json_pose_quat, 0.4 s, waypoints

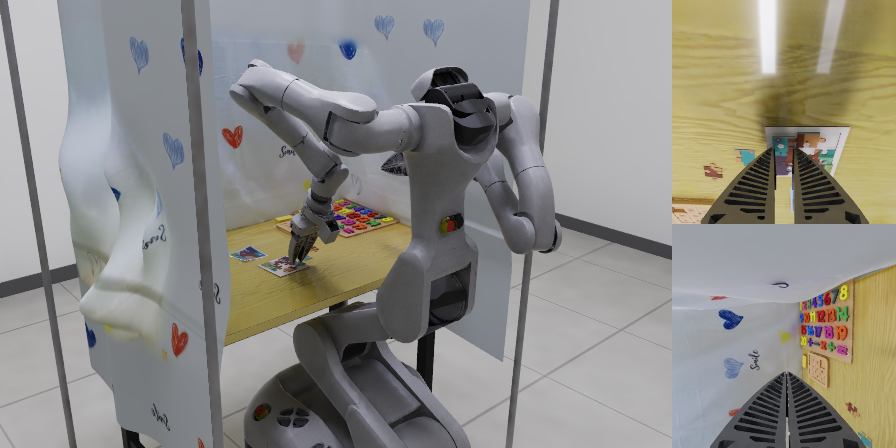R 427 -255 257, 93 -1 -37, -37 3 -93, 0. L 479 48 27, 46 1 -89, -4 100 -1, 22. Camera -1018 1156 810, 72 -60 -34, -64 -77 0
{"right": {"position": [0.427, -0.255, 0.257], "rotation": [0.402, -0.575, 0.593, -0.395], "gripper": 0.000}, "left": {"position": [0.479, 0.048, 0.027], "rotation": [0.236, -0.020, 0.972, 0.001], "gripper": 0.022}}

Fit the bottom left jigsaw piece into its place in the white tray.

{"left": {"position": [0.480, 0.048, 0.027], "rotation": [0.236, -0.023, 0.972, 0.004], "gripper": 0.037}}
